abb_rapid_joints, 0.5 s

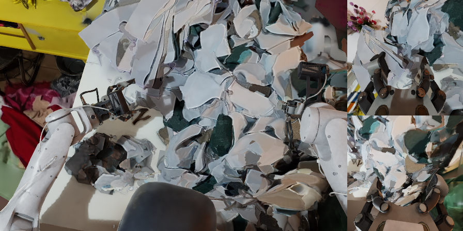R joints 30 -41 2 -88 1 32 76, 564 -244 360, 57 9 -81, 14 -99 -1, 121. L joints 69 -54 -84 -96 82 -40 2, 547 210 208, 72 -68 -13, -64 -57 -52, 84. Camera 18 -46 1403, 38 11 -92, 27 -96 0
T_ROB_R: MoveAbsJ [29.7,-41.3,2.3,-87.9,0.9,32.5,76.4], vmax, fine, tool0;
T_ROB_R: g_MoveTo 120.6;
T_ROB_L: MoveAbsJ [69.1,-54.4,-84.0,-95.9,82.4,-40.0,1.9], vmax, fine, tool0;
T_ROB_L: g_MoveTo 83.7;

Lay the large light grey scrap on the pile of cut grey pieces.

T_ROB_L: MoveAbsJ [58.5,-54.0,-72.4,-82.7,96.5,-36.9,22.7], vmax, fine, tool0;
T_ROB_L: g_MoveTo 75.3;
